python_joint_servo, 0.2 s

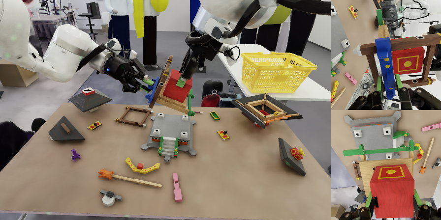R joints 16 -6 16 -109 20 116 124, 456 -23 313, 4 36 -93, -100 9 -1, 69. L joints -31 6 22 -114 -69 90 28, 474 86 276, -31 -88 -34, -4 -35 94, 27. Camera -101 18 577, 82 1 -57, 3 -100 2
right.servo_j([0.287, -0.106, 0.284, -1.897, 0.344, 2.026, 2.158])
right.gripper.move(0.069)
left.servo_j([-0.534, 0.100, 0.390, -1.985, -1.196, 1.566, 0.492])
left.gripper.move(0.027)

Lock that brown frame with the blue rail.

right.servo_j([0.287, -0.106, 0.285, -1.897, 0.344, 2.021, 2.157])
right.gripper.move(0.029)
left.servo_j([-0.534, 0.099, 0.390, -1.982, -1.194, 1.568, 0.495])
